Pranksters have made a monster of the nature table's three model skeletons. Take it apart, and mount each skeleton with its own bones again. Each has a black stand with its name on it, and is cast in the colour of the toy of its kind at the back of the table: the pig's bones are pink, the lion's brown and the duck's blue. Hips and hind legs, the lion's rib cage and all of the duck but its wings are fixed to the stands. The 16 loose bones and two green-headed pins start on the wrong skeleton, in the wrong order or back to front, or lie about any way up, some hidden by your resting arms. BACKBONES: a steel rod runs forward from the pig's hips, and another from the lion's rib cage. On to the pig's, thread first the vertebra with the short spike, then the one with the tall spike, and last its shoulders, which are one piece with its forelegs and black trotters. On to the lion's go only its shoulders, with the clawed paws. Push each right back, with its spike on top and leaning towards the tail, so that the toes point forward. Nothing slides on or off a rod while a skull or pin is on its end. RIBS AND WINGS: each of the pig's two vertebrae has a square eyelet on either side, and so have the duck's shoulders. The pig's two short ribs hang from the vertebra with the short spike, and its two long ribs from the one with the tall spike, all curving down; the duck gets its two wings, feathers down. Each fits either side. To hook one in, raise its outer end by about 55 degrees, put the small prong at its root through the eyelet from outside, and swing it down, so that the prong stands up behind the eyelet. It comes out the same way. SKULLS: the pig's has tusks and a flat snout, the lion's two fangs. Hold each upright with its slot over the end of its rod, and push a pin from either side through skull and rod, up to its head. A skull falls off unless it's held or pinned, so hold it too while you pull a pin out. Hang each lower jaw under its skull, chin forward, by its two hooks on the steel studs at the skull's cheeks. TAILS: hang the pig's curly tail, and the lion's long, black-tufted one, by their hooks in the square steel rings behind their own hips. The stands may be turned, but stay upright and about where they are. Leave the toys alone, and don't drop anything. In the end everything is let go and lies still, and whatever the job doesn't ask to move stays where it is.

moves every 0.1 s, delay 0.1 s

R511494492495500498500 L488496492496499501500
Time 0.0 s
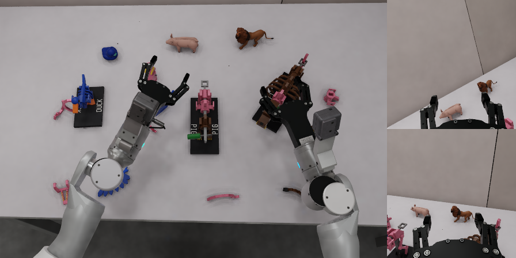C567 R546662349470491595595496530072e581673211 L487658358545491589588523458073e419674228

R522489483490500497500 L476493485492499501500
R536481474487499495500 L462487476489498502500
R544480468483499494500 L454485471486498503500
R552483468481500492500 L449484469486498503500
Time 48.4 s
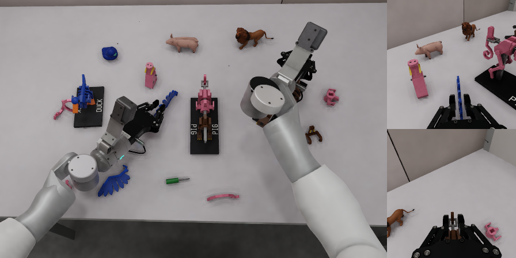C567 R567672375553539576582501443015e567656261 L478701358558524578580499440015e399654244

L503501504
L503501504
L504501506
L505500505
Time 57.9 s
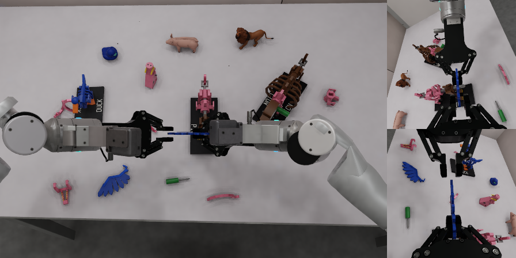C567 R498670322418551525502458591006e608638248 L488658318584550522498542409013e381626243

L500498499
L500498500
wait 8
R506499490500500501495
R511499480500500502495
R518501466500499504495
R523501456500499506495
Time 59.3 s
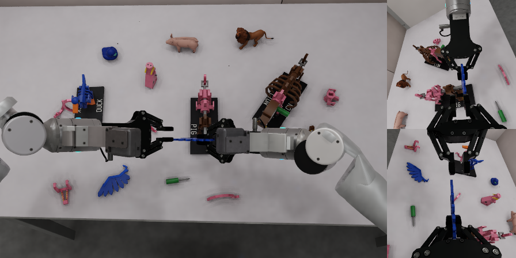C567 R501669317416548526503457590006e612637243 L488658318584550522498542409013e381626243

R524502457499499506495
R521502461499499507495
R515502473499500509495
R511503482499500511495
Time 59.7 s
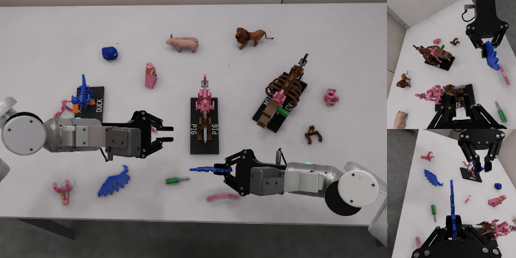C567 R509668301411538525507457590006e621630228 L488658318584550522498542409013e381626242

R507501491499501514495 L500496491499493493540
R505503497498502516495 L500492482498486485540
R504503499499503515495 L499496473496483482534
R504503499499504515495 L500497470495482480515
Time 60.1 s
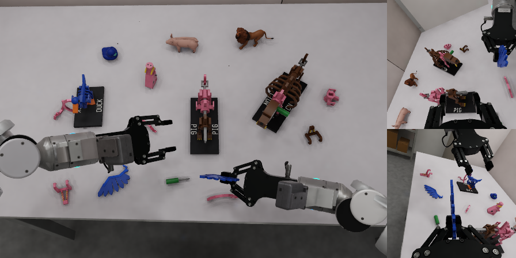C567 R512667298405518527517459590006e622630223 L488654314587536534518540410049e377624234

R502502500499505514495 L503501472495482480506
R501504503498506513495 L505505476494482481500
R493502516499505511495 L508510482494483481500
R487503529499505508495 L509514488495484481500
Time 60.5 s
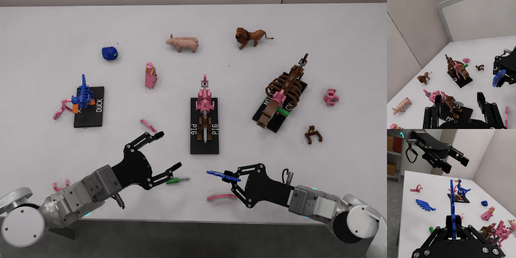C567 R512667299406499534532464588006e620636222 L488652307581513557553524419059e373622223

R483499538500504507495 L513520494494483480500
R481498543500504505495e473532519 L516524499494482479500
R483497537500503503495e475525517 L518527502494482478500
R487497530501502503495 L518530505494482478500
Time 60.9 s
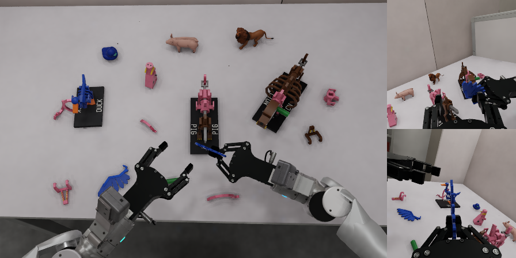C567 R505668314408491539540469586006e611648229 L492657307563494577577500437059e379636226

R492498521 L518523510496488485500
R494498514500501502495 L517515514497493491500
R497499507 L511505515499496496500
R499500502 L509501512
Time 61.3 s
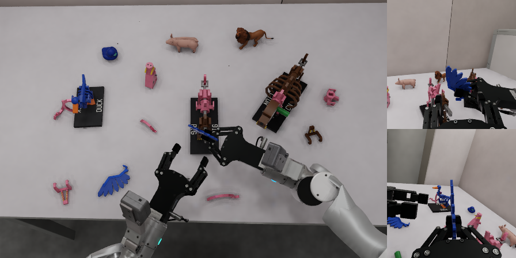C567 R502667322409488541542469585006e606652233 L498664311548488587585481451059e391655229

L504500507
L503500502
L502502500
L501501500
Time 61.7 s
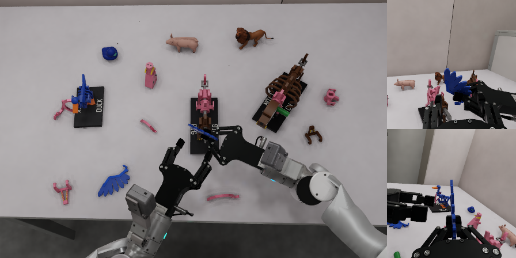C567 R502668322409488541542470585006e606652233 L500664314547488587585480451059e394657231

hold
hold
L502501500
L502501500
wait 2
L504500507
L506500512
L505498511
L504499509
L504499509500501500500
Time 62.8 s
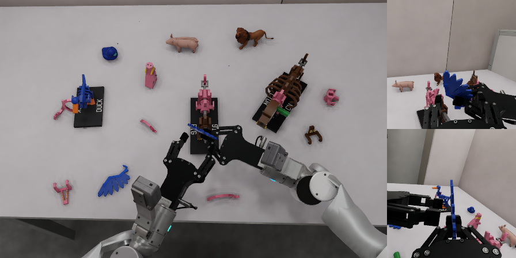C567 R502667322409488541542469585006e606652233 L502664317547488587585480451059e396658233

L504499508
L503499507
L503499506
L503499506
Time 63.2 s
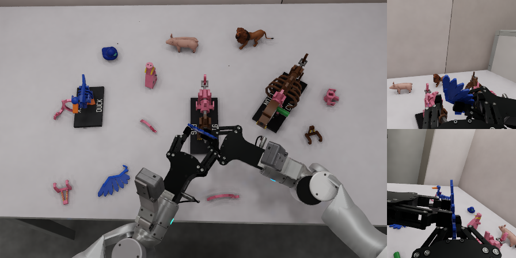C567 R502667322409488541542469585006e606652233 L503664320548488587585480450059e397658235

L503499506
L502500503500500500460
L501500501500500500460
L500501500499500500460
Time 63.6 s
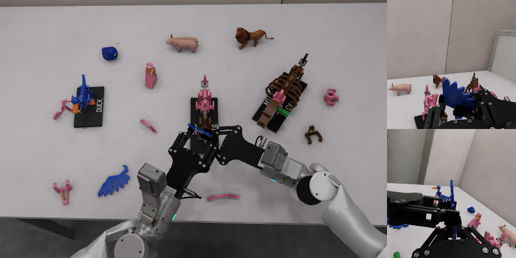C567 R502667322409488541542469585006e606652233 L504663322548488587585480450047e398658236

L500501500499500500460
L500500500500500500460
hold
hold
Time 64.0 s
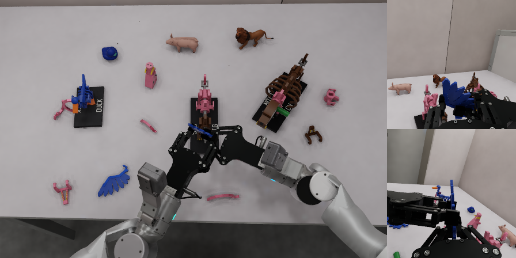C567 R502668322409488541542469585006e606652233 L504663322548488587585480450047e398658236

hold
hold
R500500500500500500514
R500500500500500500510
R500500500500500500507
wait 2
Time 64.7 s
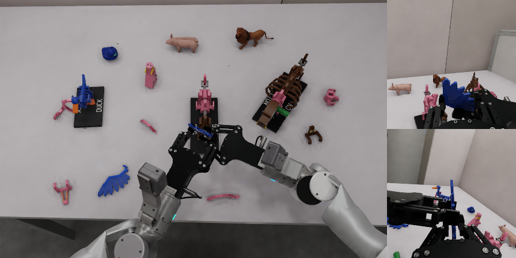C567 R502668322409488541542469585015e606652233 L504663322548488587585480450047e398658236

hold
R512501495
R524503490
R531507488
R530507487
R518505492
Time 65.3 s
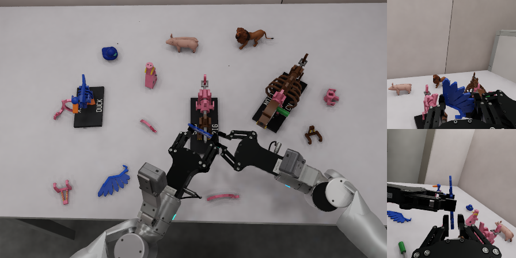C567 R511668318409487540542469585015e611649229 L504663322548488587585480450047e398658236

R506504498
hold
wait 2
L490504506499497503490
L480507512498494506490
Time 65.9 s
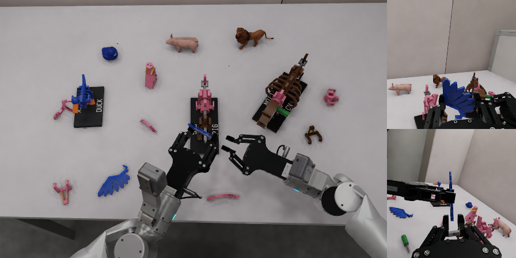C567 R514669317409488541542469585015e613647227 L504664323548489587585481451047e398658236

L464510521497490510490
L454512526496488513490
L447514530496486515490
L446514532496486515490
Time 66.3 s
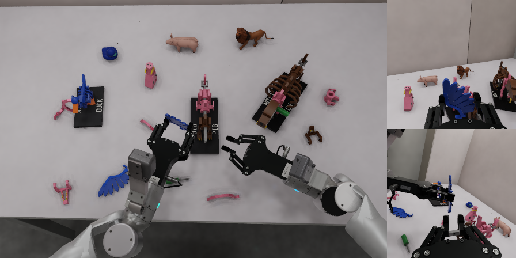C567 R514669317409488541542469585015e613647227 L489669332535500594593493465047e394654235

L445515533495486516490
L443515533495485516490
L444514532496485515490
L445514531496485515490
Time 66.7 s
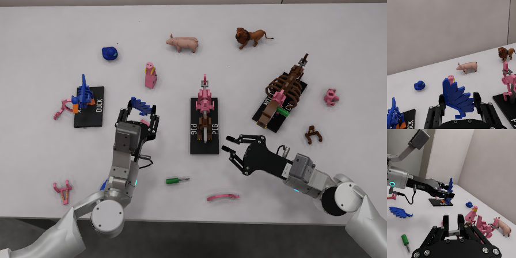C567 R514669317409488541542469585015e613647227 L466676346513512598598514485047e391650237

L452512528496487514490
L460510524497490512490e506504505
L469506517498493508490e504503502
L475504511498494504490
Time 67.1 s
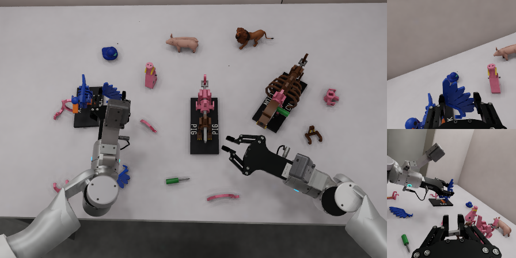C567 R514669317409488541542469585015e613647227 L448681357494517598595532501047e392650239

L482499505499497502490
L484495502
L490496500
L497498500
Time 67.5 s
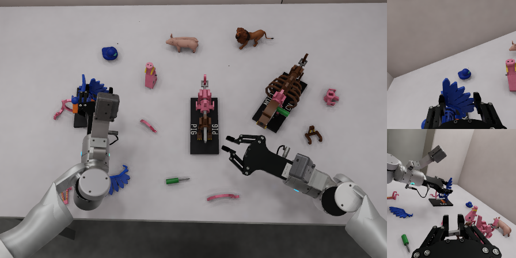C567 R514669317409488541542469585015e613647227 L440681359489518598594535504047e391649239

hold
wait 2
L499499499
L496497498
L494497498
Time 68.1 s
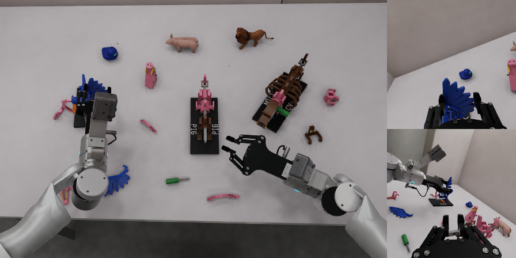C567 R514669317409488541542469585015e613647227 L440681359489518598594535504047e390648238

L493497499
L495498499
L497498500
hold
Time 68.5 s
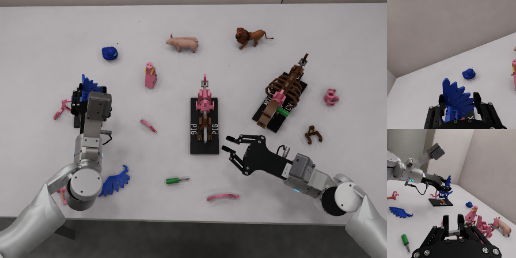C567 R514669317409488541542469585015e613647227 L437680358489518598594535504047e389647237

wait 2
L501500500499500506490
L503501500499501511490
L505502500499501513490
L505503500499500514490
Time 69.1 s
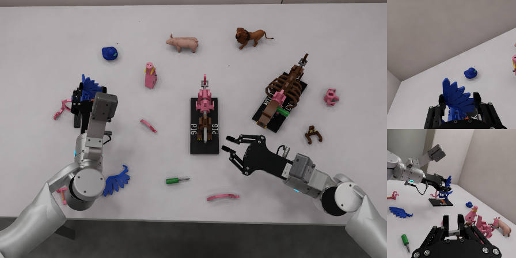C567 R514669317409488541542469585015e613647227 L438680358488517598590544503047e389647238

L505504501499500514490
L505504501499500514490
L505504501499500514490
L505504501499500514490
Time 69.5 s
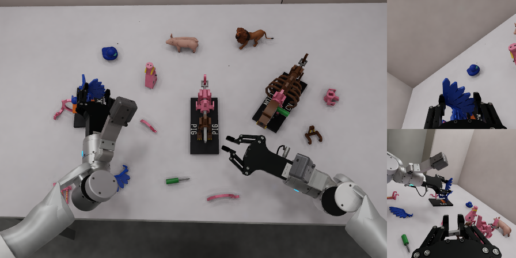C567 R514669317409488541542469585015e613647227 L440681358485515598578562502047e391647241

L504505500499500514490
L504505500499500514490
L504505501499500514490
L504505501499500514490
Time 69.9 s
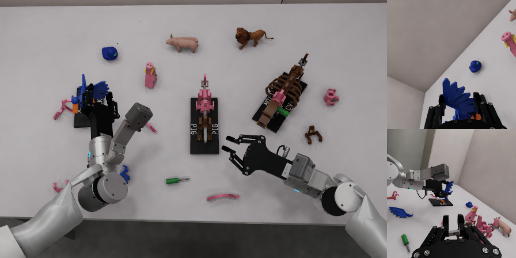C567 R514669317409488541542469585015e613647227 L441683358482513598564577502047e393648244

L503506500499499514490
L504506500499500514490
L504506501499500514490
L503507501498500514490
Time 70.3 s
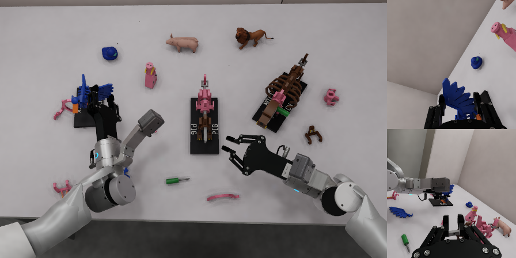C567 R514669317409488541542469585015e613647227 L442685359479510597547588501047e396649246

L504507500499500514490
L503506500499500514490
L503507500499500514490
L503507501499500514490
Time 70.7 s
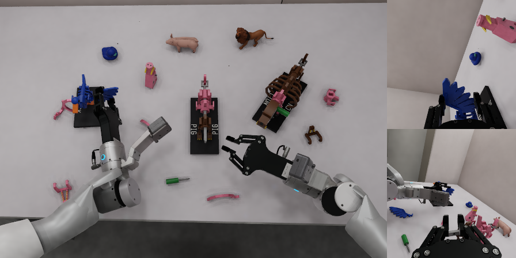C567 R514669317409488541542469585015e613647227 L443688359478506597528596500047e399649249

L502505501499500508490
hold
hold
hold
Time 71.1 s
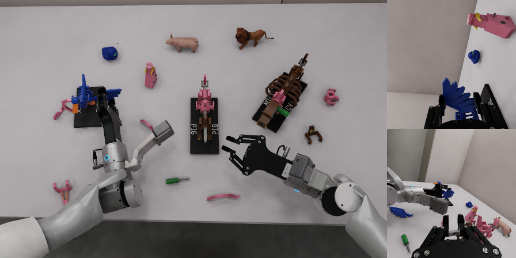C567 R514669317409488541542469585015e613647227 L444689359477505597519598500047e400649250

hold
R509502504498502496507 L501500500500500501514
R519504508496505492507 L500500500500500501512
R533505515494508488500 L503499488500500500510
R541507518492509485500 L506498476
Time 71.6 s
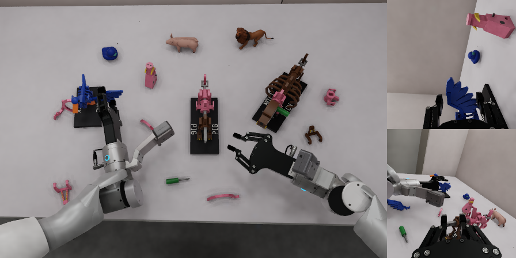C567 R520671319411498546544471585021e616643226 L444689358477504597518598500057e400649250

R549507522491511482500 L513496474499502496476
R551508523491512481500 L518493478498503494476
R550506523492511481500 L529481485498505488484
R548506521491511482500 L540474489497507482500
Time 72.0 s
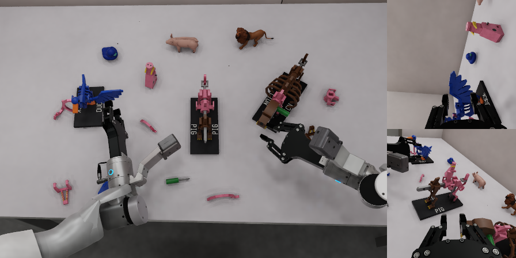C567 R540676327423528557550471582021e622631223 L450687349480508598525597497036e398650247

R541504519493509485500 L549465490497509478500
R534503517494507487500 L553462489496511476500
R523504515496506490500 L555462489496511475500
R514503514498504494500 L554462489497510475500
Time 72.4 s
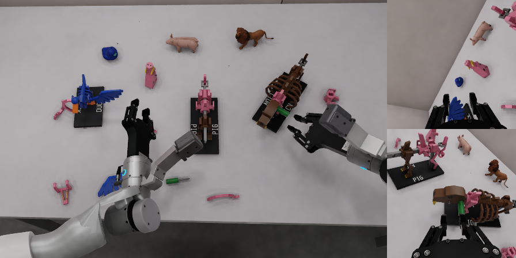C567 R556680334439550561554470579021e624626223 L470675343498520598552584484034e397649247

R502505511499502497500 L559473488496511473500
R496505509 L561485487495512472500
R495503505 L561504486495512473500e519522495
R500501502 L559517486495511473500e522526491
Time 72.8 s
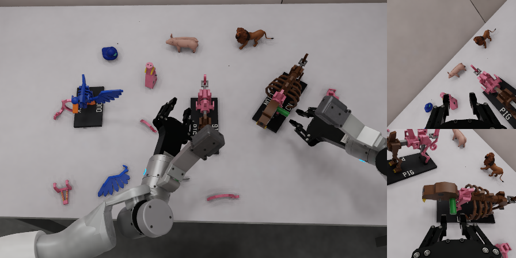C567 R557682338442553562555469578021e623628226 L495666338523523595576556468034e402653248

R501500501 L556531486493511474500
L554533488494510476500
L550533488495509478500
L547532488495509480500
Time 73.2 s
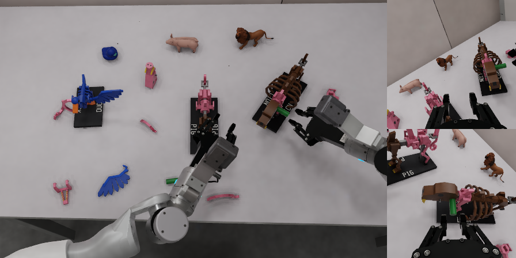C567 R557682338442553562555469578021e623628226 L519675332546517587585522451034e411662245

L537526494495507485500
L530521499496505488500
L519511506499502493500
L511508510
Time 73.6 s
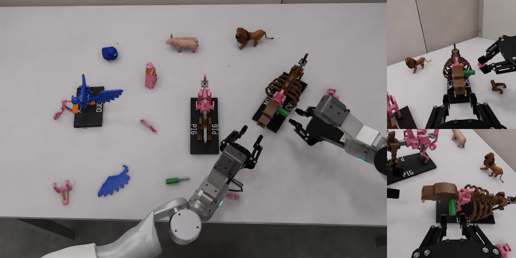C567 R557682338442553562555469578021e623628226 L534684330557511581582501442034e421667244

L504502507
L501499503
hold
hold
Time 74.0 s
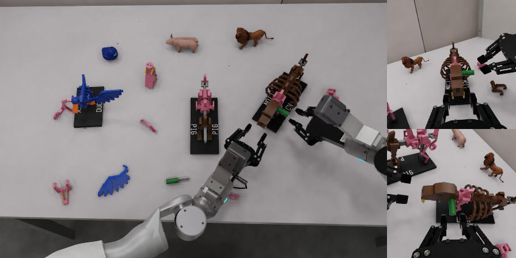C567 R557682338442553562555469577021e622628226 L536685332557510581582500442034e424668245

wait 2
R496504505 L504500507
R492507509 L507501512
R492506507 L506500510
R493504505 L505500508
R494504505 L505500508
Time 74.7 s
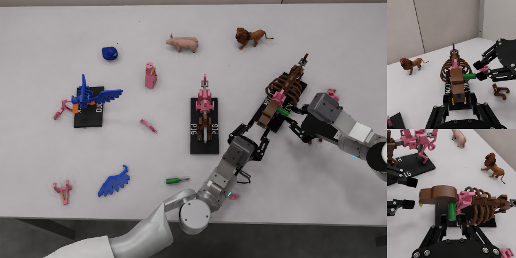C567 R555684341443553562555469577021e621631229 L538686335557510581582500442034e427668247

R494504505 L504500508
R496503503 L502500505
R496503503 L502501505
R496503504 L503501506
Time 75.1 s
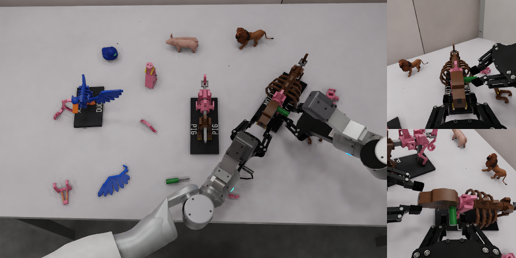C567 R554686343443553562555469577021e619633231 L540686337557510581582500442034e429668248

R496503504 L503500506
R497502502500500500493 L502500504500500500491
R498502501500500500493 L501500502500500500491
R498501501500500500481 L501500501500500500470
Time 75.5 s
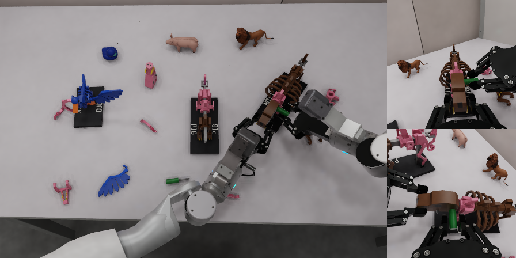C567 R552687344443553562555469577017e618634232 L541686339557510581582500442029e431667249

R499500501500500500484 L501500500500500500474
R499500500500499500489 L500500500500500500480
R499500500500499500489 L500500500500500500480
R499500500500500501489 L500500500500500500480
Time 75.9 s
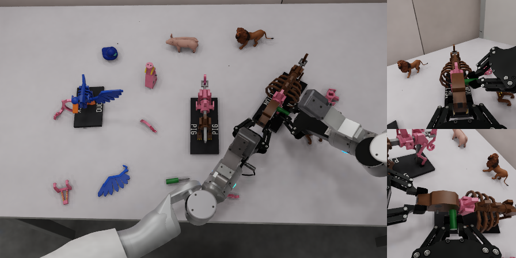C567 R552687344443553562555469578012e618634232 L541686339557510581582500442021e431667249

hold
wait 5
R503499497
R507499495
R509500494
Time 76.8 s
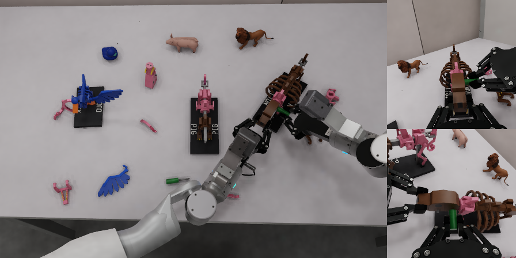C567 R553687344442553562555469577012e619634232 L541686339558510581582500442021e431667249

R509499494
R510499494
R510499494
R509500494
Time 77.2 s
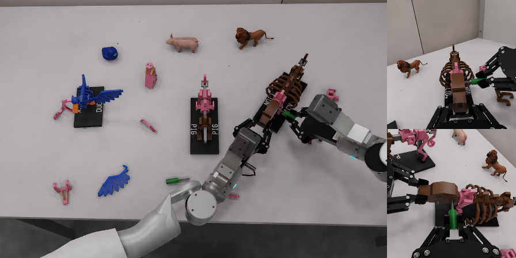C567 R556687341442553562555469577012e620632229 L541686339558510581581500442021e431667249

R509500493
R513500491
R518500489
R512501492
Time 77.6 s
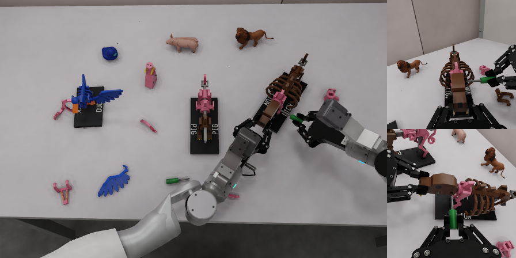C567 R561686338442552562555469577012e622629226 L541686339558510581582500442021e431667249

R504502497
hold
hold
hold
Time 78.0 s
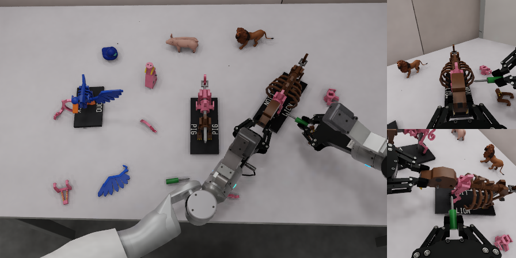C567 R563687337442553562555469577012e623628224 L541686339558510581582500442021e431667249

hold
L499497497496499503490
L498495494492498505490
L496496491495499503490
L495497491
L494501490
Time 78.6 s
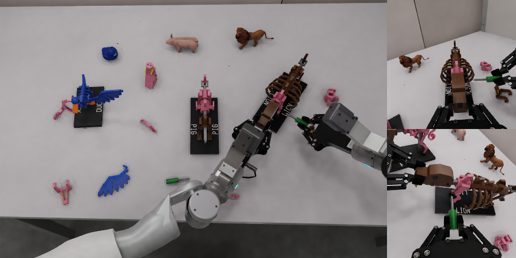C567 R563687337442553562555469577012e623628224 L540685337555518581583500444021e429667249

L494501489
L495502489
L495502489
L493502485
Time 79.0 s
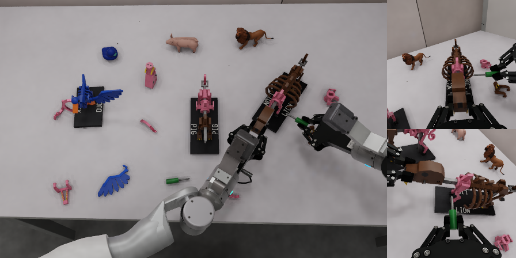C567 R563687337442553562555469577012e623628224 L537684334555518582583500444021e426667247

L491502481
L495502486
L500502493
L502501497
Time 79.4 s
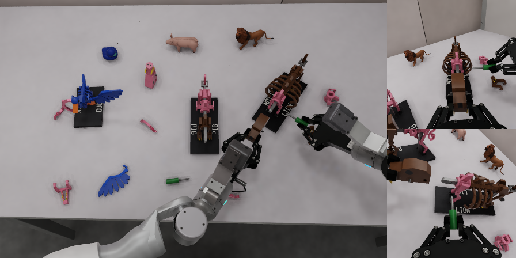C567 R563687337442553562555469577012e623628224 L534685329555518582583500444021e421668244

L502501498
L502501498
L501501498
L501501498
L502501497
L502501497
L502501498
L502502498
L502502498
L501501498
L502501498
L502501498
L502501497
L502501498
L502501498
R496506490495505503490 L492496496
R491513481491511507490 L482490495
R485519473488514511490 L468481494499501501490
R484522468486515512490 L460475492
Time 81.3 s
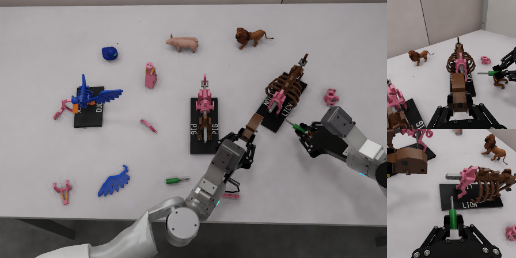C567 R561690332446554564566480573012e623628222 L528682329555519581583500444021e416666243

R487521474489511509490 L452470492499501501490
R490517482493507506490 L449470491
R495516491496504503490 L445474491499501501490
R496516495498502502490 L443482490
